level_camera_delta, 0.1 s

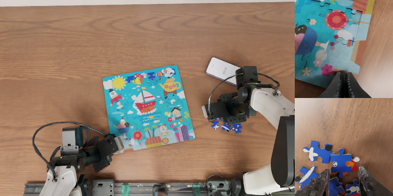R 254 863 237, -19 98 4, -20 -8 98, 35. L -127 869 111, 59 75 28, 44 -1 -90, 0. Camera 890, -1 95 33, 100 2 0

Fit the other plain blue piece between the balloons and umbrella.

R500510497497502500501 L494510492496499505500
